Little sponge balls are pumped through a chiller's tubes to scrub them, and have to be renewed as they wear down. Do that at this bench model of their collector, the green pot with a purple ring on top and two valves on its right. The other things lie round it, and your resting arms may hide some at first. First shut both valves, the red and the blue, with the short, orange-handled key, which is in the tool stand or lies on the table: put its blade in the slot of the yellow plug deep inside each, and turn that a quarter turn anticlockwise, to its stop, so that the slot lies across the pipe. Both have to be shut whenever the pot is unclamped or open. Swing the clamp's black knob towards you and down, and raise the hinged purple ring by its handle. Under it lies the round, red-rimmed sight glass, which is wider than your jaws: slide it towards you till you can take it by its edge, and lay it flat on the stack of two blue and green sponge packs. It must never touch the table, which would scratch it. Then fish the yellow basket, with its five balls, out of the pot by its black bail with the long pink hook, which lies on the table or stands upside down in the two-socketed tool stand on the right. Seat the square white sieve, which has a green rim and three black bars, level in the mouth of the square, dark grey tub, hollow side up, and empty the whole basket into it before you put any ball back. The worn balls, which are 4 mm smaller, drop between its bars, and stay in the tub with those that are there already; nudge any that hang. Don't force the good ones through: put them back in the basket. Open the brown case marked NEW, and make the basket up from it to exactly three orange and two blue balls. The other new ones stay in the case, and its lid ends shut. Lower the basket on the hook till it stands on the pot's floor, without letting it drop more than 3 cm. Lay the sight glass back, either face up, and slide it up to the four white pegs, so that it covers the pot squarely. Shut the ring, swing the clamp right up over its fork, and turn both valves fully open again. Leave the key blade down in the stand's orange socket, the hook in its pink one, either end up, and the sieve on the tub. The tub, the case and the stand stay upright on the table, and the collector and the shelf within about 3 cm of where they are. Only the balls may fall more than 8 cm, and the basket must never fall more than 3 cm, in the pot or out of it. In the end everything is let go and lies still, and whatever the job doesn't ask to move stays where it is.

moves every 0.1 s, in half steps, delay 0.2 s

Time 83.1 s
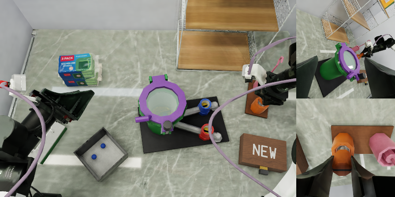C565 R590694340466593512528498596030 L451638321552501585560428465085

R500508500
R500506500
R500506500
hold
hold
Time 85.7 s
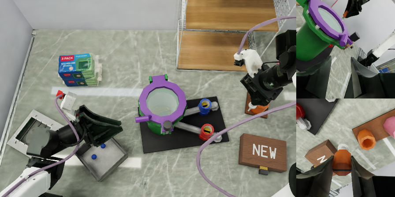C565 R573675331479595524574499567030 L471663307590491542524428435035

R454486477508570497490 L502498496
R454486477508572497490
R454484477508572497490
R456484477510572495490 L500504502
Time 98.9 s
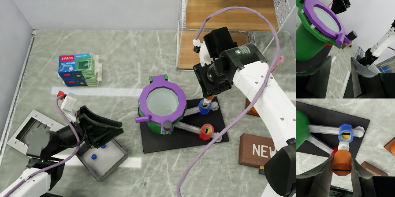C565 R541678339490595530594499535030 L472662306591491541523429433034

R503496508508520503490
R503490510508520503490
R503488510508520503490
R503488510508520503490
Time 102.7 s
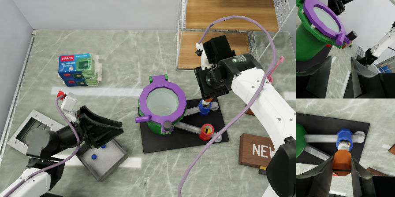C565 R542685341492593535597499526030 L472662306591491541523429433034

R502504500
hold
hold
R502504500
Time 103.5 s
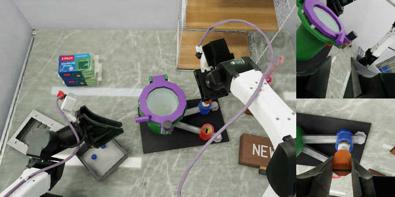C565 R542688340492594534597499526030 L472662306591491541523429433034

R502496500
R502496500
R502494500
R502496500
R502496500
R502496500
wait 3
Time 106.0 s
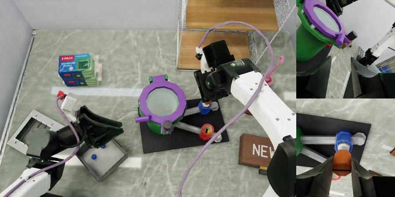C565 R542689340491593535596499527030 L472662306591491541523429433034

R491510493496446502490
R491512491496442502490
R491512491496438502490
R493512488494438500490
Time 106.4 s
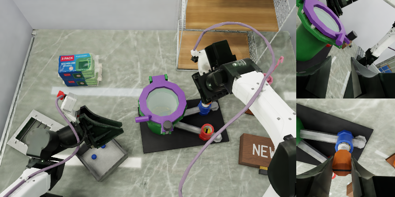C565 R541689340484593533589500545030 L472662306591491541523429433034

R493512488494436500490
R493512486492438501490
R495512486492438501490
R495512486490438501490
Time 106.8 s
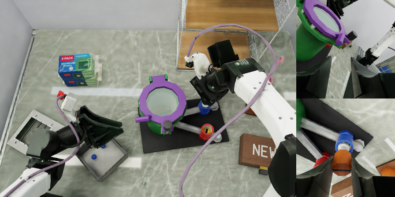C565 R541689340475593528574499568030 L472662306591491541523429433034

R495514486488438501490
R495516484488438499490
R497516482488438499490
R499516482488438499490
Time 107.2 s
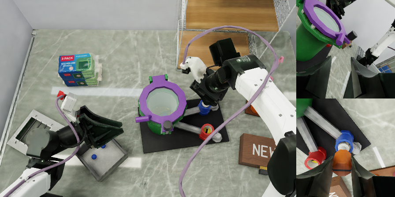C565 R540689339468593519549499587030 L472662306591491541523429433034

R499516482488438501490
R501516482486438501490
R501516482488438501490
R503516482488438499490
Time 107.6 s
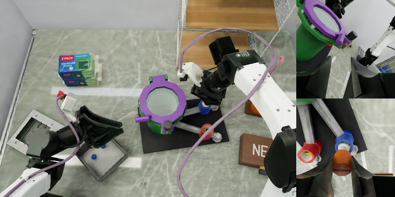C565 R540689339465593511526498596030 L472662306591491541523429433034

R503514480488438499490
R505514482488438499490
R505514482486438499490
R503514488490442501490
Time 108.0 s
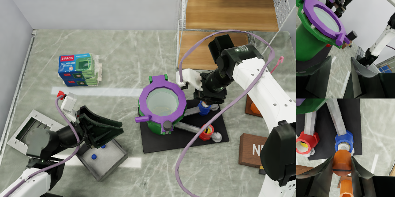C565 R539689338464593500495498600030 L472662306591491541523429433034

R502514494492448501490
R502514498494456502490
R502514498494470500490
R502514498494482500490
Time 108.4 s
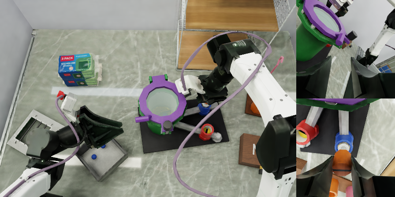C565 R539689338465593491472498596030 L472662306591491541523429433034

R502514498492490501490
R502514498492492501490
R502514498492492501490
R500514498494492500490
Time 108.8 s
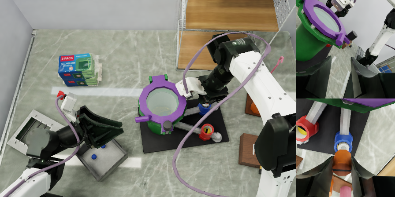C565 R539689338465593489466498594030 L472662306591491541523429433034

R500514498494494500490
R500514498496494498490
R500514498496496498490
R500514498
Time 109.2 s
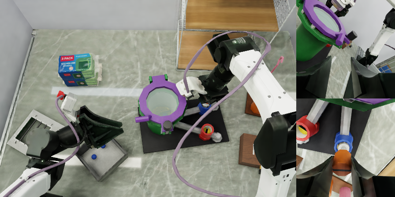C565 R539689338465593488465499593030 L472662306591491541523429433034

R500514498
R500514498
R502514498
R500510498498508498490
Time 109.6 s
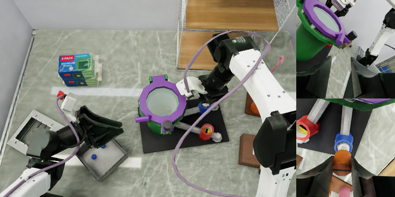C565 R539689338465593487464500593030 L472662306591491541523429433034

R500508498500516498490
R500508498500518498523
R500508498500518498523
R500506498498516498522
R500496494498516498500
R499488486494516498500
R501480482492516499500
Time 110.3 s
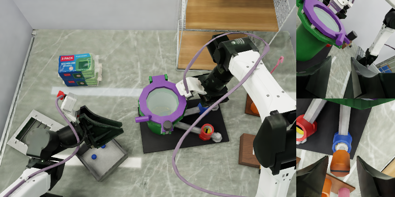C565 R540690338465593488464499593052 L472662306591491541523429433034

R499452486494514498500
R497422492498514500500
R488402493500526502500
R479404481498538502500
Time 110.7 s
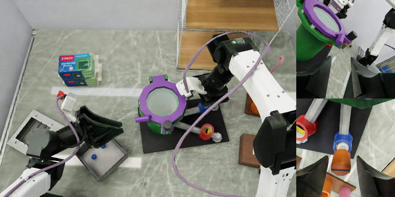C565 R540688339465593489465498594052 L472662306591491541523429433034

R469426462492554503500
R461432454492564505500
R453426453496568506460
R453418453501572508460
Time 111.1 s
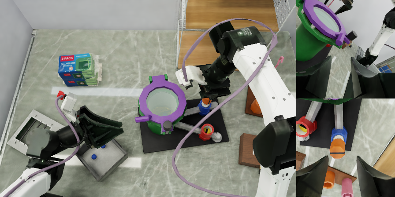C565 R538679340464593494476497597052 L472662306591491541523429433034

R455420461503574508467
R457428463503578508495
R456434465503578510500
R456436467503578510500
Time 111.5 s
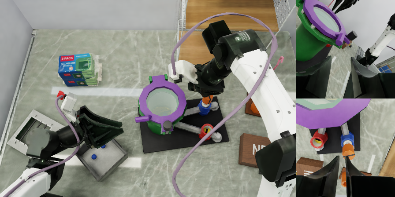C565 R532671335463593503502497600010 L472662306591491541523429433034

R456434469507578512500
R456434471507578512500
R456438471509578511500
R456440473509580513500
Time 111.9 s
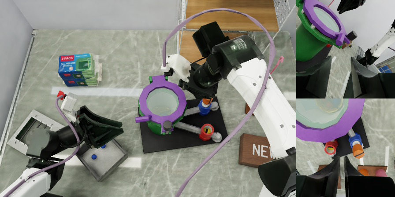C565 R527665331466593514530496595008 L472662306591491541523429433034

R458446473509580513500
R460450473509580515500
R460454473511580515500
R460456473511580515500
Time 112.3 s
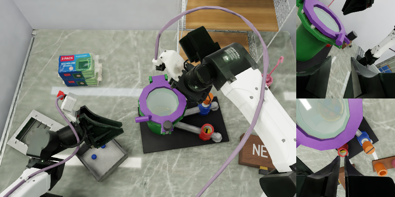C565 R521661327472593525555494583008 L472662306591491541523429433034

R460456475511580515500
R460454477513580515500
R462450476515580517500
R462448476515580517500
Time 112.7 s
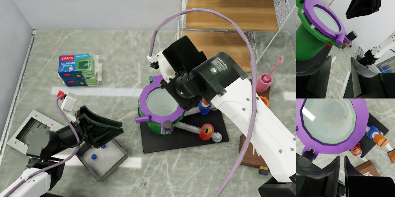C565 R515659322480592533576493565008 L472662306591491541523429433034

R457452481513580519500
R457458487513578521500
R464470494511564519500
R480494495507550514500
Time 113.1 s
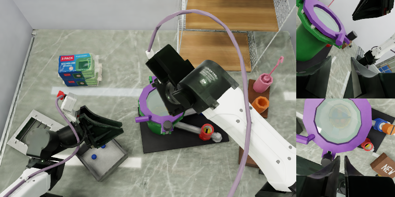C565 R509654318487590543591493541008 L472662306591491541523429433034

R492502497507538512500
R494506498507532510500
R494510496507526508500
R492504499509524511500
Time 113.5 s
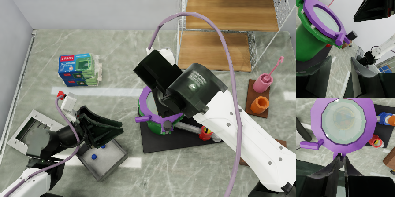C565 R506654317493589545597495525008 L472662306591491541523429433034

R488500499511520511500
R488498499511520513500
R488488501513518513500
R488482501513518515500
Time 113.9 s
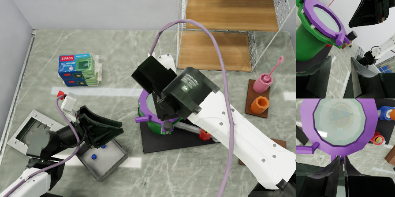C565 R507660316498590543598493520008 L472662306591491541523429433034

R490474501513516515500
R490472501513516515500
R492470501513514515500
R492470501513514513500
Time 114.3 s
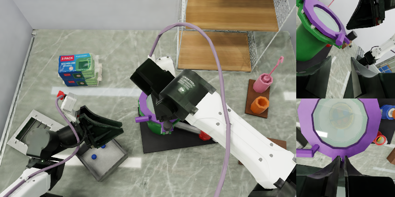C565 R506661316499590543598493519008 L472662306591491541523429433034

R492470501513514513500
R494472498513512513500
R496478500509510509500
R498488502506508506500
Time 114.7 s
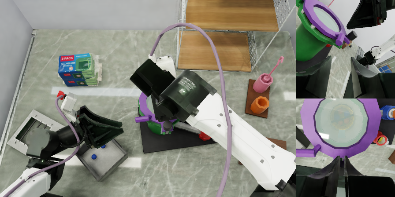C565 R506660316497589545599495516008 L472662306591491541523429433034

R498498504
R496504504
R498506502
R498506500
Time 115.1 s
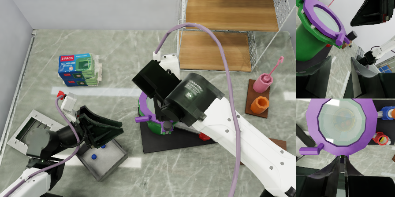C565 R506657316496587549599498511008 L472662306591491541523429433034

R498506500
R498506500
R498506500
R498506500
R500506500
R498506500
R500506502
R500504502
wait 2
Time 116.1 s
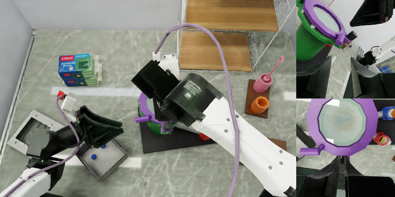C565 R506657316496587549599498511008 L472662306591491541523429433034

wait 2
R500512502
R498528502502498502500
R501530486
R506524468
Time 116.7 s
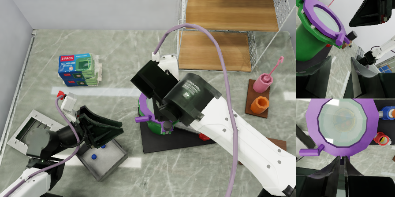C565 R505658316497587549599498511008 L472662306591491541523429433034

R505492456507500508500
R503472448513502511500
R504476444515504511500
R507488447517506511500
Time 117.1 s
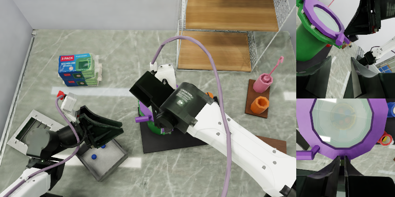C565 R505664312497588548599495514008 L472662306591491541523429433034

R509504447525508510500
R511512449533510512500
R509518451541510513500
R507520459547510515500
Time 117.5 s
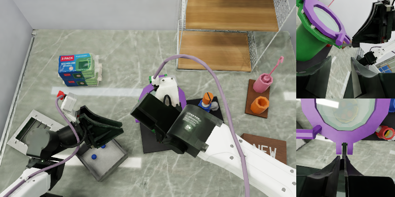C565 R506665304495584554599496515008 L472662306591491541523429433034

R506524474551512517500
R503526486549512519500
R502514500541514517500
R499508508535514518500
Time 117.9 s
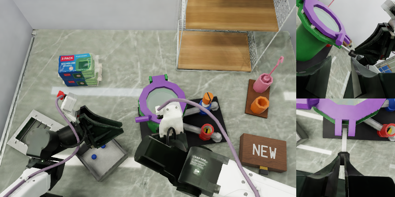C565 R507671295492572569599495516008 L472662306591491541523429433034

R499504510531512518500
R503504508525510514500
R506504504519508513500
R506502504515506511500
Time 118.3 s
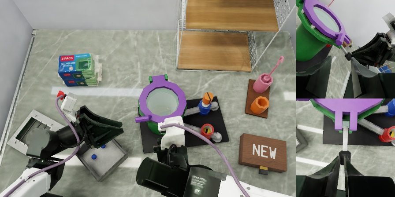C565 R507675294491560579599496514008 L472662306591491541523429433034

R508506501513506509500
R510510499510504505500
R510510497508504503500
R512512497506502504500
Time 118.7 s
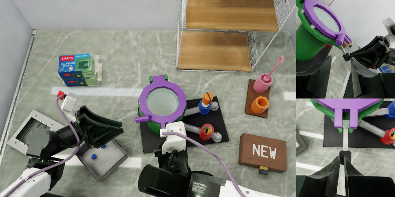C565 R507676294490555583599497513008 L472662306591491541523429433034

R512508497506504504500
R512504499504504504500
R510498499504504504500
R510496501504504504500
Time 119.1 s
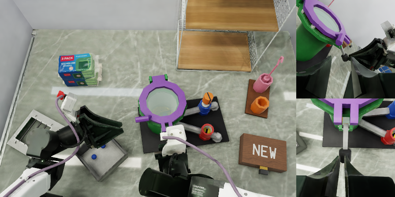C565 R507678294490554584599497514008 L472662306591491541523429433034

R510498501504504504500
R510496501504504504500
R510496501504504504500
R508496499
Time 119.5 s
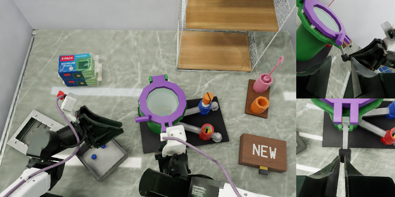C565 R507678294490553584599497513008 L472662306591491541523429433034

R504498500
hold
hold
hold
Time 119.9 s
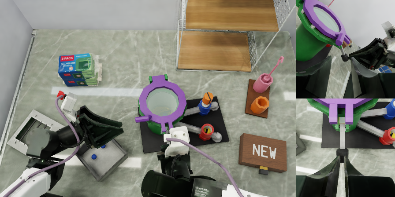C565 R508678294491552585599498512008 L472662306591491541523429433034

R498488474496496504500 L521506511502498500500
R496474446495492508500 L543514521502494498500
R498472444495492508500 L546514523504494498500
R526464474502482506521 L546502527506494498500
